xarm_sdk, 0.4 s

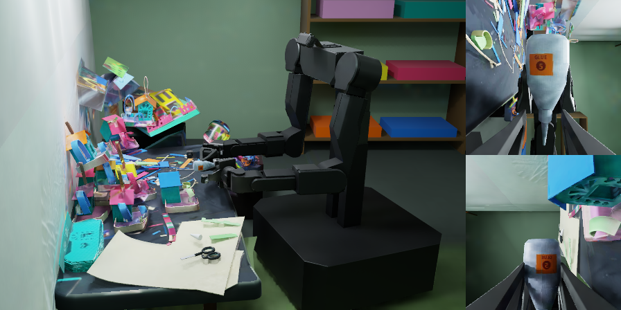R 481 -30 120, 63 78 0, -1 1 -100, 37. L 436 -13 117, 16 -99 1, 0 1 100, 39. Camera 990 1686 810, -32 -88 -34, -94 34 0
right.set_servo_cartesian([480.8, -29.7, 119.5, -90.0, 0.6, -38.9])
right.set_gripper_position(316)
left.set_servo_cartesian([436.4, -12.9, 116.7, 89.7, 0.2, 9.3])
left.set_gripper_position(329)

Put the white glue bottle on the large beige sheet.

right.set_servo_cartesian([480.7, -29.5, 119.7, -90.0, 0.6, -38.9])
right.set_gripper_position(0)
left.set_servo_cartesian([438.5, -20.0, 123.1, 89.7, -0.8, 9.0])
left.set_gripper_position(342)
